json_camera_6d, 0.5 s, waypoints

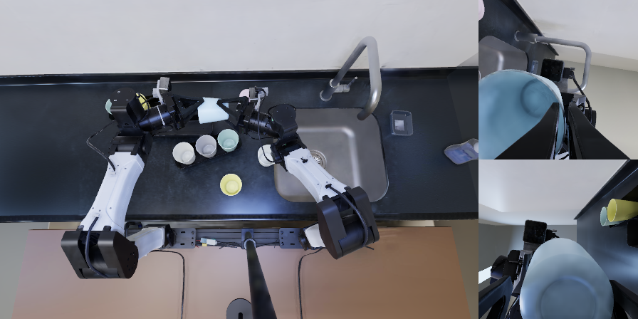R -49 -144 659, -94 -32 10, 2 25 97, 75. L -110 -159 630, 89 -39 23, 10 -34 -94, 9. Camera 875, -2 -23 -97
{"right": {"position": [-0.049, -0.144, 0.659], "rotation": [0.331, -0.916, 0.226, 0.022, 0.247, 0.969], "gripper": 0.075}, "left": {"position": [-0.110, -0.159, 0.630], "rotation": [-0.449, -0.853, 0.265, 0.096, -0.341, -0.935], "gripper": 0.009}}

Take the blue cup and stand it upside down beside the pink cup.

{"right": {"position": [-0.049, -0.143, 0.658], "rotation": [0.329, -0.918, 0.223, 0.018, 0.242, 0.970], "gripper": 0.021}, "left": {"position": [-0.111, -0.159, 0.631], "rotation": [-0.453, -0.850, 0.269, 0.097, -0.347, -0.933], "gripper": 0.026}}
